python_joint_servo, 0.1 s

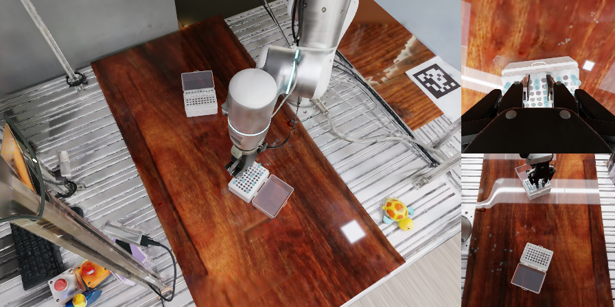R joints 26 -15 16 135 -7 59 119, 388 212 73, -1 0 -100, -95 -31 1, 22. Camera 633 541 1001, -23 -39 -89, -88 48 2
arm.servo_j([0.453, -0.256, 0.276, 2.360, -0.115, 1.029, 2.076])
arm.gripper.move(0.022)

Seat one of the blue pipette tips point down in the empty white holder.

arm.servo_j([0.458, -0.253, 0.273, 2.364, -0.126, 1.033, 2.091])
arm.gripper.move(0.000)
